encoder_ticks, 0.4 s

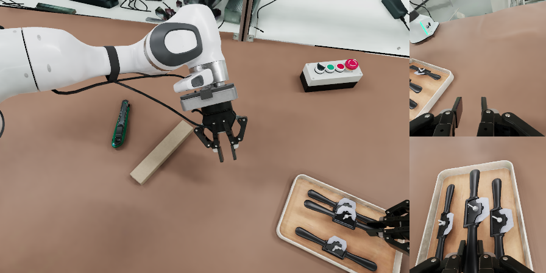R joints 31 2 -24 -159 72 140 -129, 337 -382 62, -2 61 -79, 94 -25 -21, 19. L joints -6 75 -60 -60 8 94 128, 438 -2 133, -72 -36 -59, -24 93 -28, 30. Camera 158 5 771, 45 8 -89, 17 -98 0
2396,2070,1775,242,2866,3639,580,19,1984,2897,1367,1365,2133,3113,3500,30

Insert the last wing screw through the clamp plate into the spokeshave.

2416,2129,1804,229,3083,3689,362,0,1984,2897,1367,1365,2133,3113,3500,30
